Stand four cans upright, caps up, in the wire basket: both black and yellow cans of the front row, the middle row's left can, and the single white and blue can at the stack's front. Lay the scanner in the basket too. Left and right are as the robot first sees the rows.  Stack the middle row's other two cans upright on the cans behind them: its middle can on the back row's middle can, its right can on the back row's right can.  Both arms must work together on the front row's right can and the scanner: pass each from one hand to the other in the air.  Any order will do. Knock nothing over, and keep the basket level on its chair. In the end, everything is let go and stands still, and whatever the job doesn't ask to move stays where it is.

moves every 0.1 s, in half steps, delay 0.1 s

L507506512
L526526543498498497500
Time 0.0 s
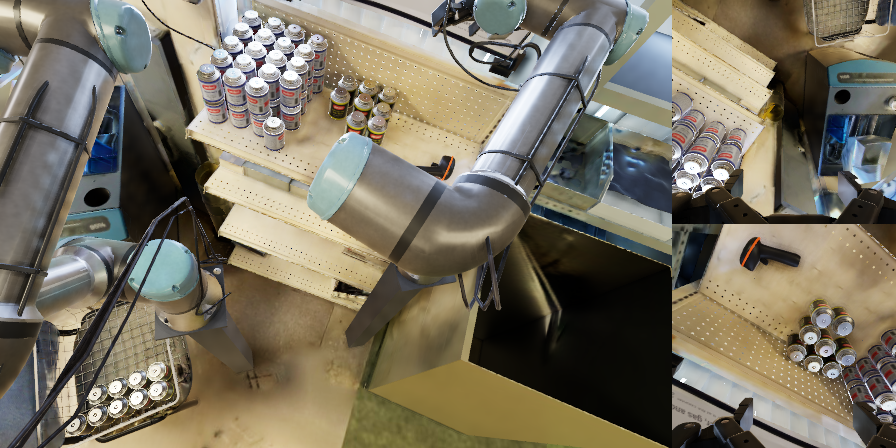C561 R580619441489587548403500477088 L402624397488590543403498476087

L559558588495494494500
L604598635492492493500
L653640672488488491500
L634620641491490495500
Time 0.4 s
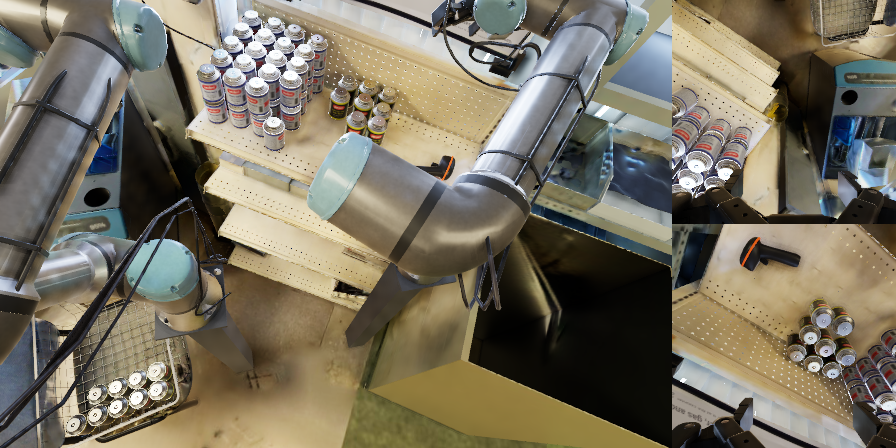C561 R580619441489587548403500477088 L408630406489591541403500474087

L673652649489488493500
L633616604493490495500
L672650609492488496500
L709682603492486496500
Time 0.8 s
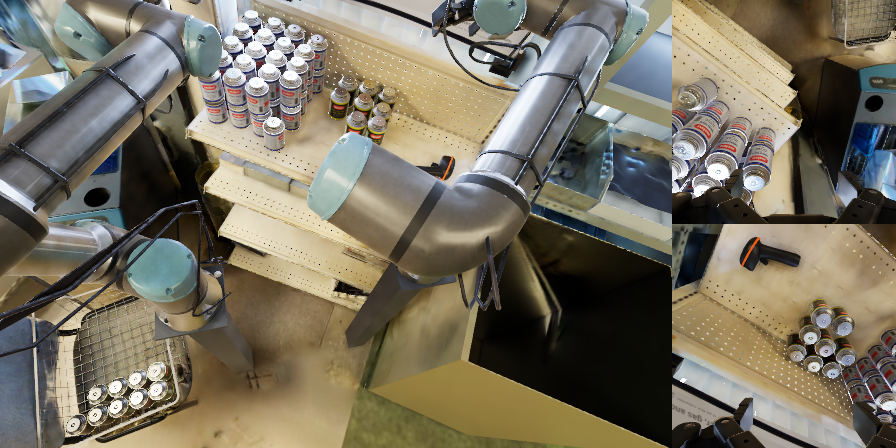C561 R580619441489587548403500477088 L427646424489592537405501470087

L676654581493490498500
L701678568494488499500
L649632543496492501500
L667650531496490501500
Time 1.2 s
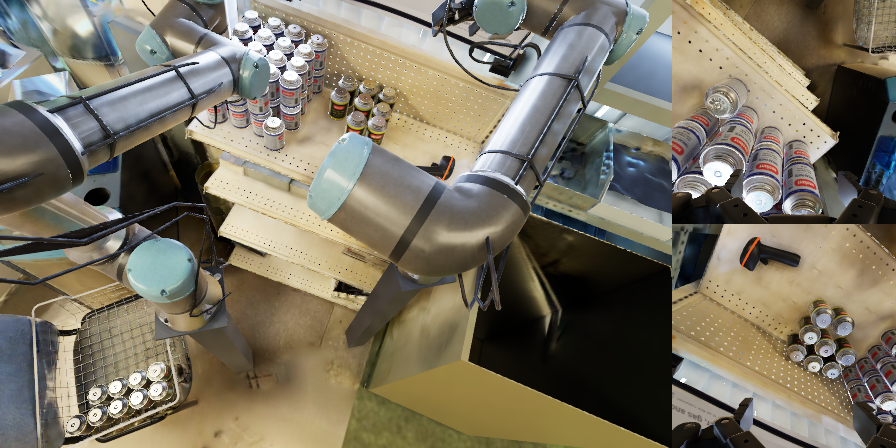C561 R580619441489587548403500477088 L449666434489594533406501465087

L669656517498490501500
L666656507498490501500
L637630499498492501500
L593590495
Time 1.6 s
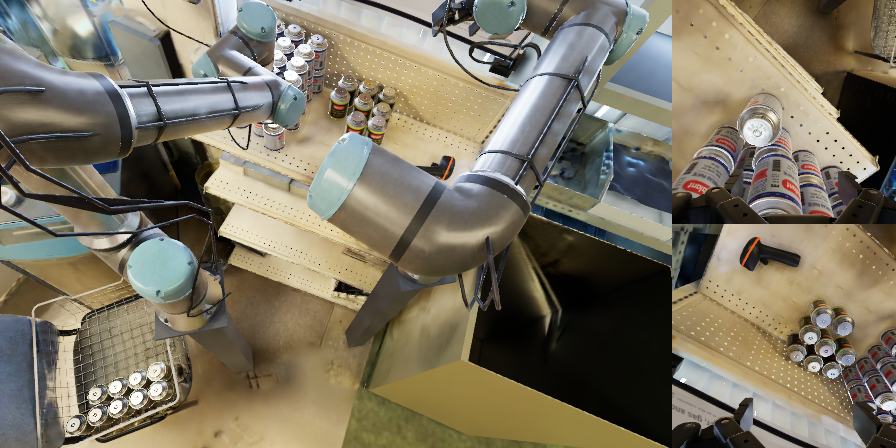C561 R580619441489587548403500477088 L471686437487594531408500461087

L555556495
L528530496
L513514497
L507508499
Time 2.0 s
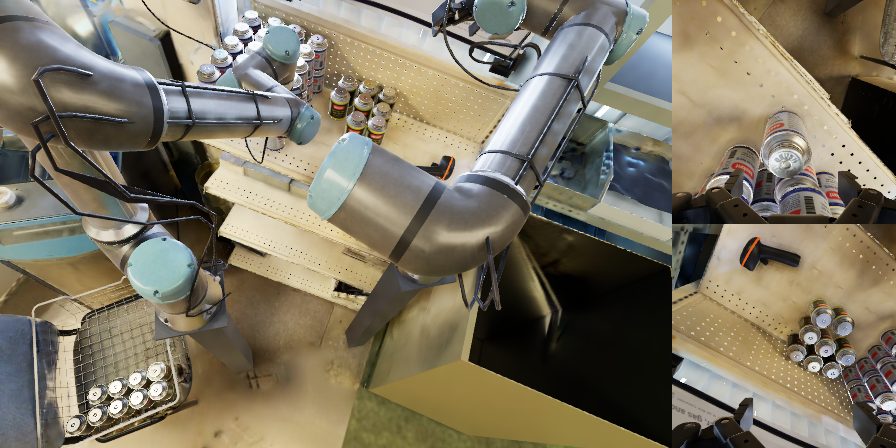C561 R580619441489587548403500477088 L477692437486594531409500460087

L503504500
hold
hold
hold
L498512504501500502469
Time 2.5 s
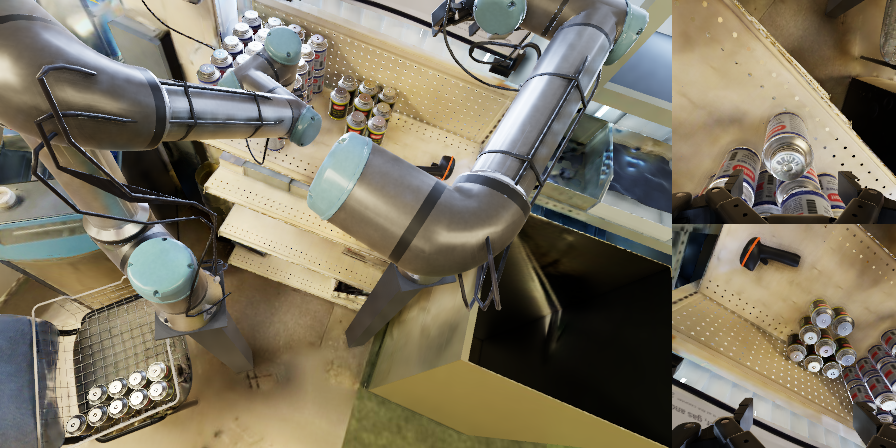C561 R580619441489587548403500477088 L478693437486594531409500459087

L498524507501500502469
L496534511500500500469
L496540514
L492544516500500500478
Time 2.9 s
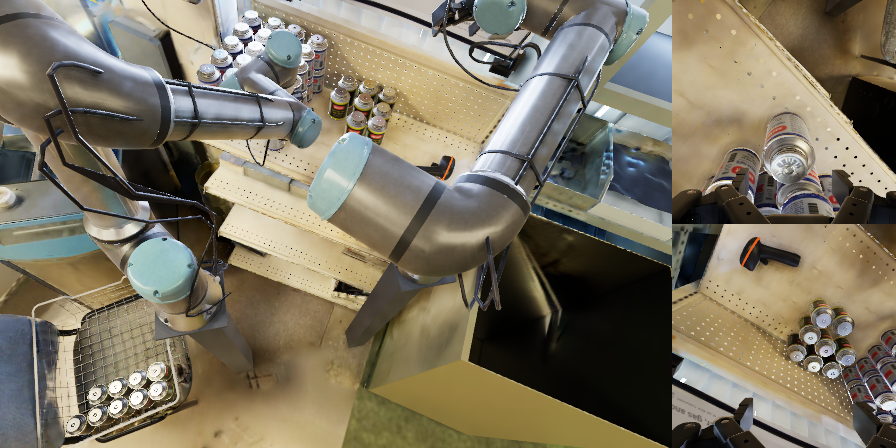C561 R580619441489587548403500477088 L478695438486594531409500460062

L493538513
L494536512
L493534511
L496526508
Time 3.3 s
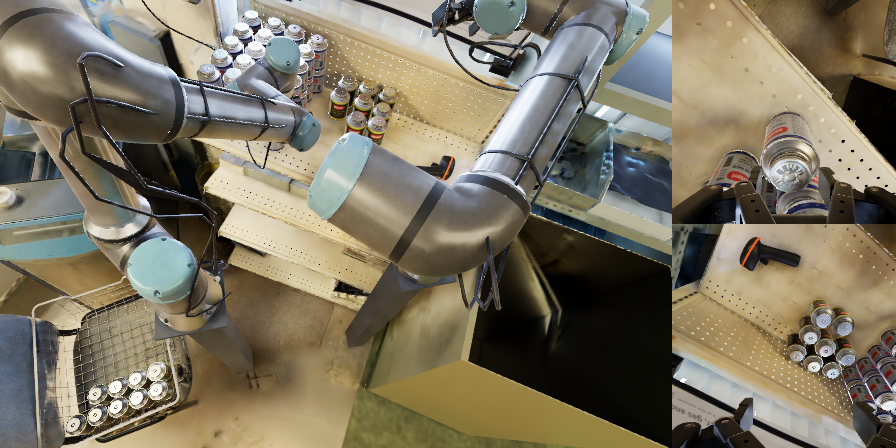C561 R580619441489587548403500477088 L477699439486594531409500460056

L497518505
L497512502500500500494
L498506501500500500494
L498504501500500500491
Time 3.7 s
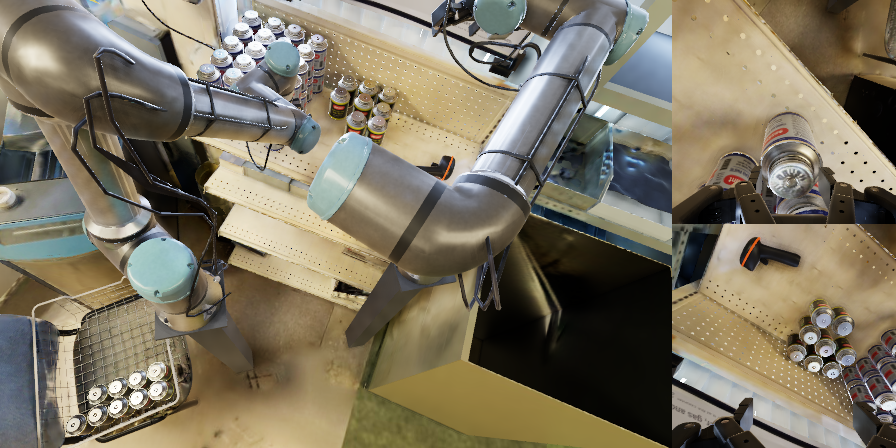C561 R580619441489587548403500477088 L477702440486594531409500460056

L498502501500500500491
L498502501500500500467
L498500501500500500469
L498500501500500500471
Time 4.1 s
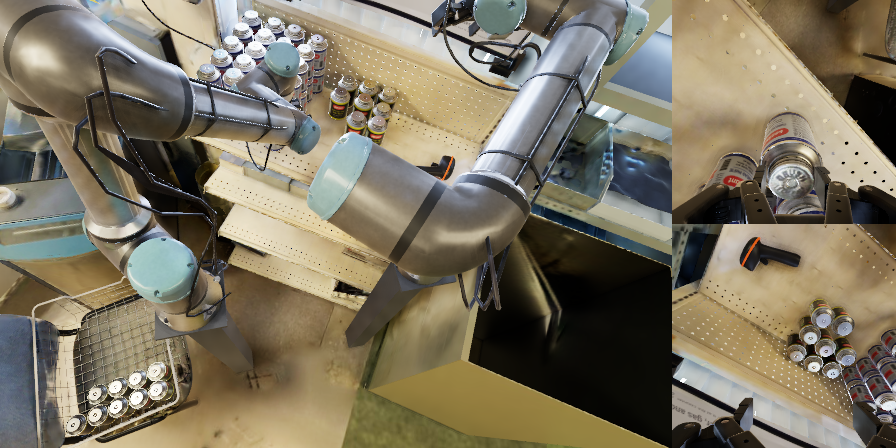C561 R580619441489587548403500477088 L477702440486594531409500460048

L497500500500500500472
L499482496500500500477
L498466491500500500477
L500432467500500500477
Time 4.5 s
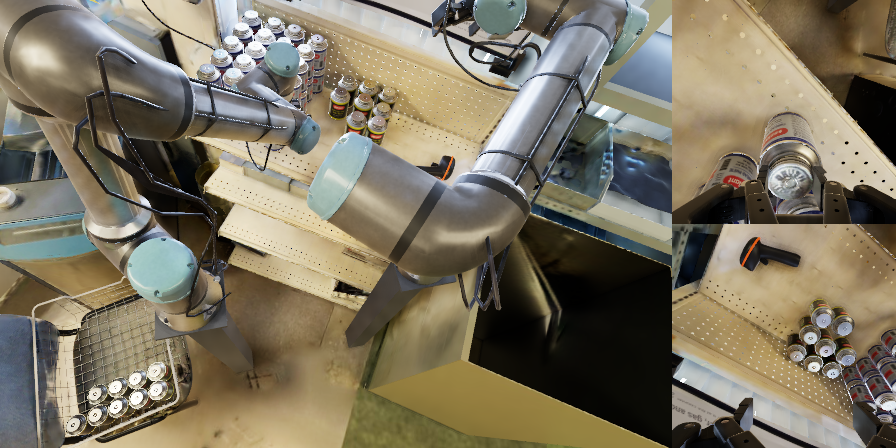C561 R580619441489587548403500477088 L476702440486594531409499460044

L501400446
L502382422
L501374405
L499378389
